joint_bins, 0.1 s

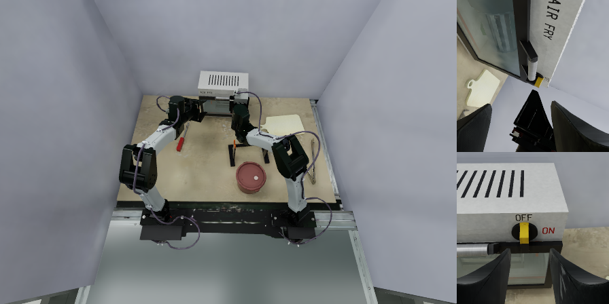R joints 37 121 83 41 40 -2, 543 -41 230, 100 -6 3, -6 -100 0, 38. L joints -12 99 68 8 11 -94, 493 130 229, 84 -38 -39, 41 -2 91, 60. Camera -156 20 979, 47 -1 -88, 1 -100 2

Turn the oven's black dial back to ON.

128 128 128 128 128 128 109 128 128 128 128 128 128 174
